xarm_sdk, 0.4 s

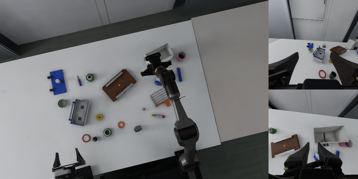R 541 -225 181, 52 14 -84, 18 -98 -5, 27. L 191 298 204, 99 1 -13, 1 -100 5, 100. Camera 237 -64 1499, 15 -3 -99, -22 -98 0
right.set_servo_cartesian([541.2, -224.6, 181.4, -176.6, -32.4, 8.3])
right.set_gripper_position(230)
left.set_servo_cartesian([191.3, 298.1, 204.2, 160.5, -82.2, 20.1])
left.set_gripper_position(850)

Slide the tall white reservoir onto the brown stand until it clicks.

right.set_servo_cartesian([554.1, -221.6, 166.4, -179.1, -30.7, 12.3])
right.set_gripper_position(223)
